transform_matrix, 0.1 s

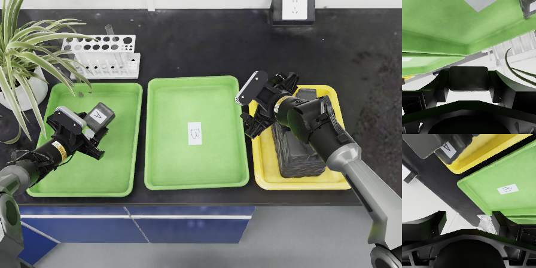R 423 -115 234, 64 27 -72, -70 60 -40, 80. L 423 306 114, 80 -35 -49, 52 82 25, 53. Camera -25 6 896, 48 1 -88, 2 -100 -1
right matrix: -0.318 -0.696 0.644 0.423 -0.755 0.597 0.272 -0.115 -0.573 -0.400 -0.715 0.234; gripper: 0.080
left matrix: -0.313 0.516 0.798 0.423 0.451 0.820 -0.353 0.306 -0.836 0.249 -0.489 0.114; gripper: 0.053

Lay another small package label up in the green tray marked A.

right matrix: -0.511 -0.635 0.579 0.410 -0.638 0.732 0.240 -0.145 -0.577 -0.247 -0.779 0.213; gripper: 0.081
left matrix: -0.466 0.367 0.805 0.409 0.318 0.918 -0.235 0.347 -0.826 0.147 -0.545 0.103; gripper: 0.013
